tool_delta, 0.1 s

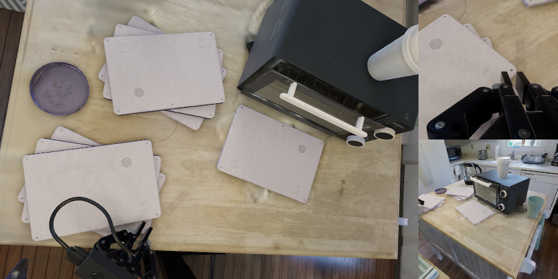R 39 657 -133, 43 70 57, 79 1 -62, 14. Camera 735, 26 96 8, 97 -26 0

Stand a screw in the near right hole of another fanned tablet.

R499509498499496499501
